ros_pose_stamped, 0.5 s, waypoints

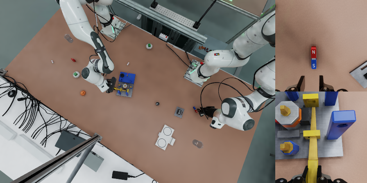R 527 -105 34, -10 30 -95, 95 30 0, 17. L 306 652 84, -14 -21 -97, 82 -57 0, 27. Camera 594 201 971, -16 -10 -98, -51 86 -1
right_pose: {position: {x: 0.5269, y: -0.1050, z: 0.0337}, orientation: {x: -0.585, y: -0.796, z: -0.092, w: 0.129}}
right_gripper: {position: 0.0168}
left_pose: {position: {x: 0.3060, y: 0.6518, z: 0.0843}, orientation: {x: 0.878, y: 0.462, z: -0.114, w: 0.061}}
left_gripper: {position: 0.0269}

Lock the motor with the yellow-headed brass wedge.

right_pose: {position: {x: 0.5240, y: -0.1007, z: 0.0350}, orientation: {x: -0.583, y: -0.800, z: -0.072, w: 0.121}}
right_gripper: {position: 0.0000}
left_pose: {position: {x: 0.3061, y: 0.6518, z: 0.0841}, orientation: {x: 0.878, y: 0.461, z: -0.114, w: 0.061}}
